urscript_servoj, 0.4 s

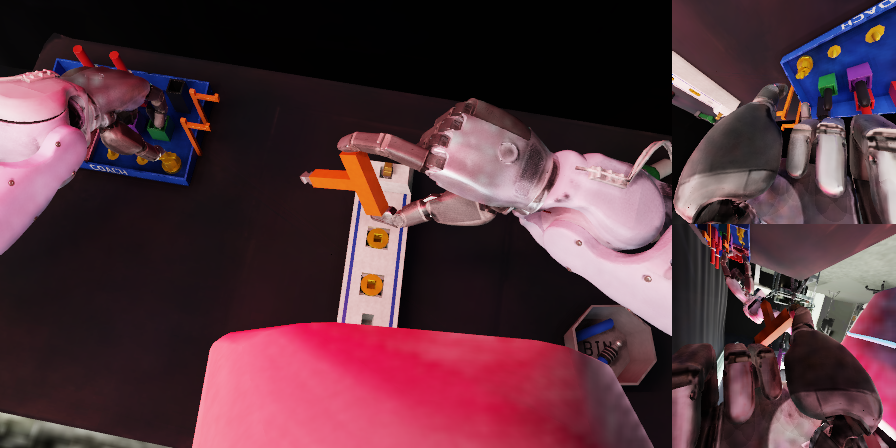R joints 87 -48 -9 98 -98 -37 26, 409 29 279, 10 84 -53, -48 -43 -77, 73, tips -61 -47 201, -61 -137 202, -28 -75 101, -8 -76 93, 11 -84 84. L joints 58 -61 27 80 -104 20 -5, 519 336 94, 0 -15 -99, 98 22 -3, 33, tips -50 73 196, -47 116 195, -28 79 96, -7 80 91, 13 87 82. Camera 172 37 790, 34 4 -94, 13 -99 0
servoj([1.5119, -0.8429, -0.1613, 1.7186, -1.7064, -0.6405, 0.4545]) # right
rq_move(57) # right
set_thumb([-0.061, -0.047, 0.201]) # right
set_index([-0.061, -0.137, 0.202]) # right
set_middle([-0.028, -0.075, 0.101]) # right
set_ring([-0.008, -0.076, 0.093]) # right
set_little([0.011, -0.084, 0.084]) # right
servoj([1.0103, -1.0583, 0.4736, 1.3989, -1.8172, 0.3513, -0.0925]) # left
rq_move(168) # left
set_thumb([-0.050, 0.073, 0.196]) # left
set_index([-0.047, 0.116, 0.195]) # left
set_middle([-0.028, 0.079, 0.096]) # left
set_ring([-0.007, 0.080, 0.091]) # left
set_little([0.013, 0.087, 0.082]) # left

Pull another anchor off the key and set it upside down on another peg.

rq_move(173) # right
servoj([1.0593, -1.1052, 0.5028, 1.4689, -1.7852, 0.4400, -0.1150]) # left
rq_move(159) # left
